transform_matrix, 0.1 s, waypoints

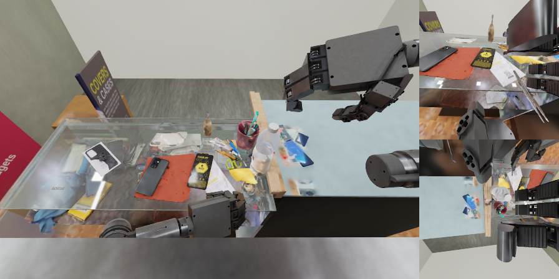R 385 -253 361, 20 -16 -97, -63 -78 0, 61, tips -59 -57 143, -75 -126 141, -52 -147 140, -6 -90 64. L 254 -7 47, 46 31 -83, 61 -79 4, 107, tips -60 57 144, -86 178 129, -64 204 126, -11 105 32. Base. Head 0 50. Camera 58 -1 632, 64 0 -77, 0 -100 0
right matrix: 0.751 -0.628 0.204 0.385 -0.606 -0.778 -0.165 -0.253 0.262 0.000 -0.965 0.361; gripper: 0.061; thumb: -0.059 -0.057 0.143; index: -0.075 -0.126 0.141; middle: -0.052 -0.147 0.140; ring: -0.006 -0.090 0.064
left matrix: 0.646 0.610 0.459 0.254 0.528 -0.791 0.309 -0.007 0.552 0.043 -0.833 0.047; gripper: 0.107; thumb: -0.060 0.057 0.144; index: -0.086 0.178 0.129; middle: -0.064 0.204 0.126; ring: -0.011 0.105 0.032
base: 0.000 0.000 0.000
head: 0.001 0.870

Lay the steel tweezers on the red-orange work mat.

right matrix: 0.755 -0.624 0.200 0.385 -0.605 -0.781 -0.156 -0.253 0.253 -0.003 -0.967 0.361; gripper: 0.064; thumb: -0.059 -0.057 0.142
left matrix: 0.658 0.498 0.565 0.255 0.431 -0.864 0.260 -0.024 0.618 0.073 -0.783 0.057; gripper: 0.084; thumb: -0.059 0.067 0.139; index: -0.077 0.162 0.130; middle: -0.055 0.187 0.129
base: 0.001 0.001 -0.001
head: 0.000 0.867
